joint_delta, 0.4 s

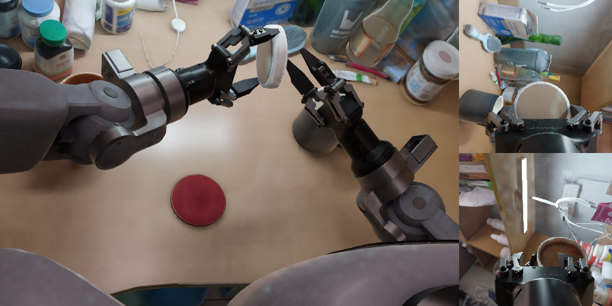R joints -80 49 5 110 102 -3 -32, 435 -77 260, 70 65 30, 40 -1 -92, 62. L joints -4 -36 85 -109 -167 -1 28, 466 -51 223, 49 -87 -10, 21 1 98, 93. Camera -3 212 828, 43 -26 -86, -10 -96 25

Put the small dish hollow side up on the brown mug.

R517511494502500497520460 L500500500500500500500487
